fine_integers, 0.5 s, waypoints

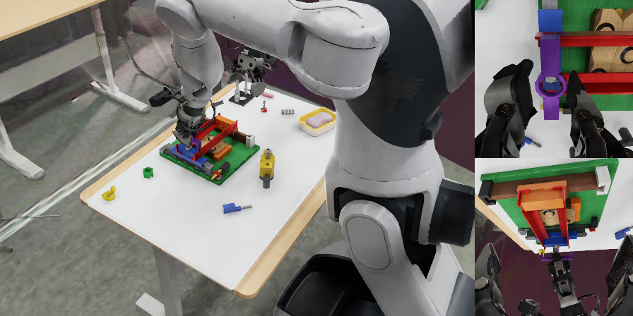R 436 -152 165, 5 37 -93, -99 15 1, 108. L 470 80 112, 26 -1 -96, -3 -100 0, 30. Camera -219 846 883, 43 -64 -64, -83 -56 0
43622,-15198,16541,-18392,21517,3696,10783,47015,8006,11236,31072,-512,4172,2958

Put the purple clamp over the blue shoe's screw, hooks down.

43619,-15194,16544,-18394,21516,3691,10884,47060,8052,10528,31069,-517,4211,0
